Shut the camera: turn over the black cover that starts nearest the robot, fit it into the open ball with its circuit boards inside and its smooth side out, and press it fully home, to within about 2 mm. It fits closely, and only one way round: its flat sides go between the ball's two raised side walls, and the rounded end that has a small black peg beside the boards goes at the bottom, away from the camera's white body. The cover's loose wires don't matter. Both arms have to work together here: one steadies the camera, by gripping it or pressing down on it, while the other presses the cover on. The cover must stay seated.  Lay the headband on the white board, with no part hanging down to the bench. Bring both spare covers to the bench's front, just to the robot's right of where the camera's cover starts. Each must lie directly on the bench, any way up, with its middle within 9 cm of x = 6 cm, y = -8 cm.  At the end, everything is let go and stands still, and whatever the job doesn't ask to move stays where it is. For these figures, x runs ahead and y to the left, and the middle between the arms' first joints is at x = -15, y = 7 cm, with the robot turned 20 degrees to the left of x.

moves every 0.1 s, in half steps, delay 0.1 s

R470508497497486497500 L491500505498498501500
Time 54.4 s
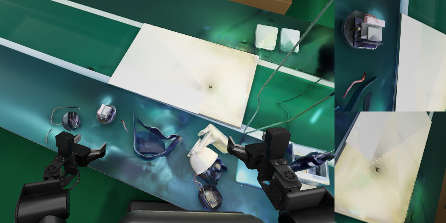C567 R562655299491558581599500511107e574649183 L427689306529558576594495467107e430647182

R438518496494474495500 L483502507498494501500
R404528493491460492500 L462500518497488503500
R386534490489452491500 L442502524494484502500e455498524
R374534490488446489500e570494587 L436500530494482502500e446498529
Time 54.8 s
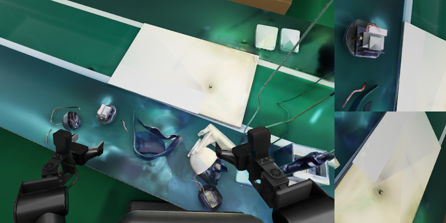C567 R548659298478562575595496531107e581648188 L423689308525559576596495473107e429648185

R370534491488444489500e562492609 L431502527493482506500
R375536496490444486500 L436500532493482504500
R375536494490444488500 L435498532493480504500
R377542493490446488500 L431496535495480504500e472502544
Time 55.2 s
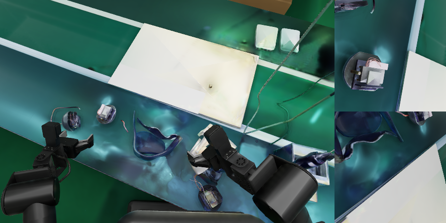C567 R522667295456570556575495566107e591646208 L410690313513564575599496486107e423648192

R381550494490450488500 L431498533495480504500e468500545
R385558493491452490473 L430500530493482504500
R389566494493454490473 L438498531494482502500
R398572493493460490460 L439496533494482502500
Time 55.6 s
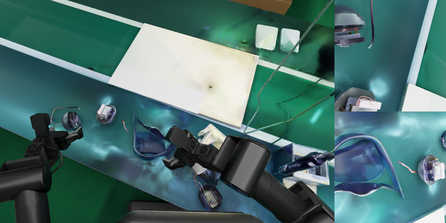C567 R498678293445577532547497588093e589643231 L397691319501568573600498500107e419649201

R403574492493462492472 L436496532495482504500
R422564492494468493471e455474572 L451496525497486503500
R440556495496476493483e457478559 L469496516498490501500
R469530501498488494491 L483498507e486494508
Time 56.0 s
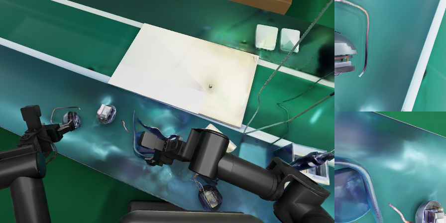C567 R479692291443581514524500597051e581639246 L387691324493570571599499511107e417649209

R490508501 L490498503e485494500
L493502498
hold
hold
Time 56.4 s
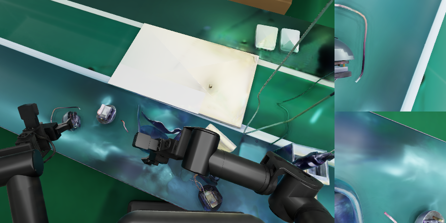C567 R477694291444582512521500598046e578637249 L385690325492571570599499512107e416649210

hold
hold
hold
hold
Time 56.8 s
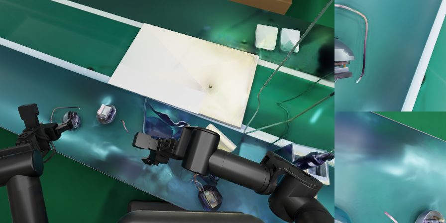C567 R477694291444582512521500598046e578637249 L385690324491571570599500512107e416649210

hold
R505506524500508500500 L500520506496496499500
R512510547500516500500 L500540515492490500500
R513522557500518500494 L503552522491490498500
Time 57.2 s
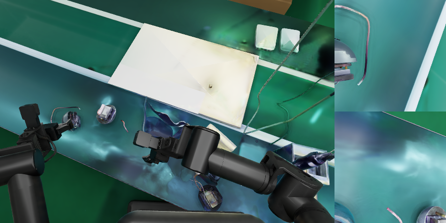C567 R478695294445582514524500597046e578637249 L384693325489572568599501515107e416649212

R510534553501516502494 L506558525493490496500
R509544545500512500500 L501556525493492498500
R508548535500510500500 L504554526495494497500
R502546520 L501548523
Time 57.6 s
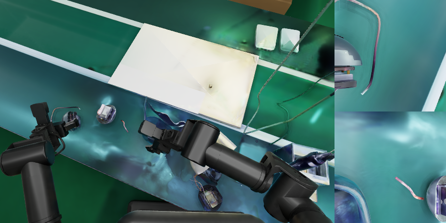C567 R480702304446582520534500594041e575638249 L384705329486576563598501521107e419650219

R502548506 L502542520e491494519
R499540498 L500532515e486492515
R499532496 L495526510
R496518495498500501460 L498512509500500500460
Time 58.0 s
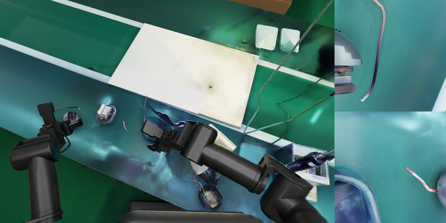C567 R481710307447582521536499593041e573639248 L384713332486576563597500522107e418649223

R498508492498498501460 L499504504500500500460
R498506488498498499472 L499498502500500500460
R499506490498500499487 L501498502500500500460
R500506492498500499491 L501498502500500500460
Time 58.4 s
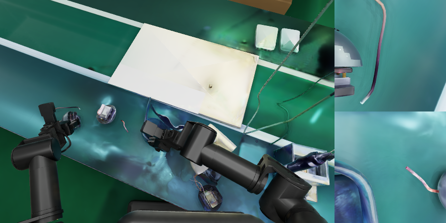C567 R480711307446582521536499593010e573639248 L384714333486577563597500522065e418649224

R500506492498500501492 L501498502500500500460
R500506492498500501492 L501498502500500500460
R500506492 L501498502500500500460
R500506492
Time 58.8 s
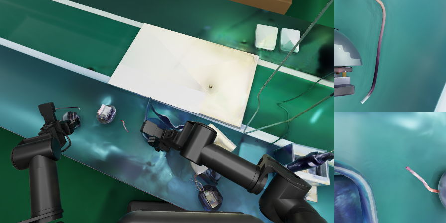C567 R480711307446582521536499593009e573639248 L384714333486577563597500522064e418649224

R500506492
R500506492
R500506492
R500506492
R500506492
R500506492
R500506492
R500494494 L503478497
R501480496 L505458496500504500490
R506456513504504499492 L526436490502516499490
R508434533508508500492 L543428477501526502490
R514424548510512499492 L564426464501538502490
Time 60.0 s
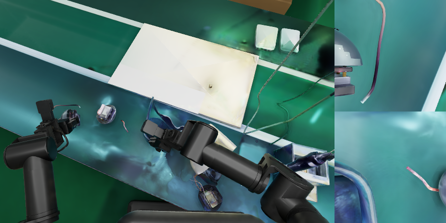C567 R482707307448583522538499593009e574639249 L388705332491577563599499515064e415648220

R521424550510516499492 L581430457501546502490
R532428559511520501493 L589434448499552502490
R541434565511522501493 L600438445499556502490
R553448572509524502493 L602448442499558502490
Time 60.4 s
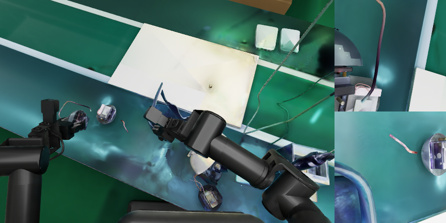C567 R488693318453582533549493587009e575637250 L406690324513576563598499481064e405643210

R558456574507524502493 L607458439499558502490
R571472577505526503493 L609470438501556502490
R578482579505526503493 L617478438501558502490
R581494576502524501493 L618492435499556502490
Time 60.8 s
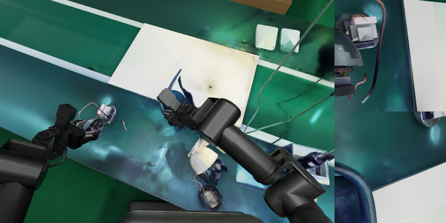C567 R501687332459580544563490577009e577636251 L428681312537576554583500444064e394635204

R582502571501524502493 L618496435498556501490
R585510566499522504493 L618496435498556501490
R586518562497520505493e522482512 L618494435501558502490
R588528555495516504493 L621492438500558500490
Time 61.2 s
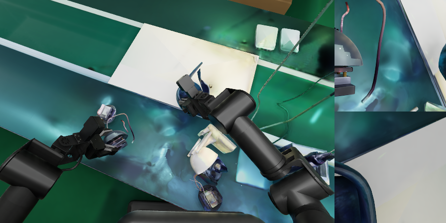C567 R517689345465580549574492566009e580634252 L453680299554577534554500416064e387628208

R587532553494514502493 L621492438500556500490
R575540540494510502493 L621488443502556499490
R564542531497508503493 L623488442502558499490
R551542522496506501493 L621488445502556499490
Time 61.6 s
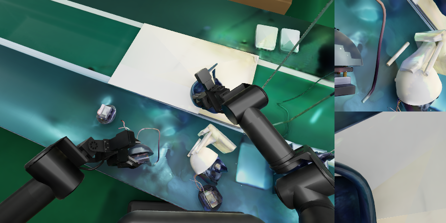C567 R533696354467581548580497560008e583631255 L477679286563577510516499401064e387628220

R541540517496504501493 L626484445503556497490
R521532513 L620486447503554497490
R509528508 L616488448501554498490
R501522504 L598490458501544498490
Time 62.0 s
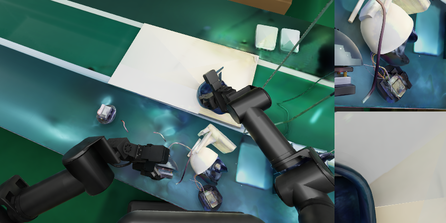C567 R541705357467582547582500558008e582630257 L500678273562577485477499403064e397633235

R499516502 L580490468501536498490e566522551
R497506503500502500533 L545494482500520500490e541514525
R498502501500502500533 L520496496
R498500501500500500526
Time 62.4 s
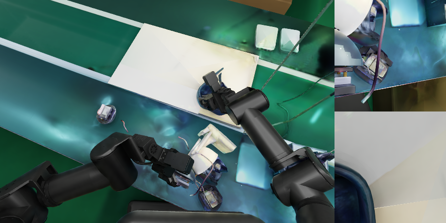C567 R541707357468582547582499557023e580630257 L513676268558577473457500410064e407636244

R498500501500500500508
hold
hold
hold
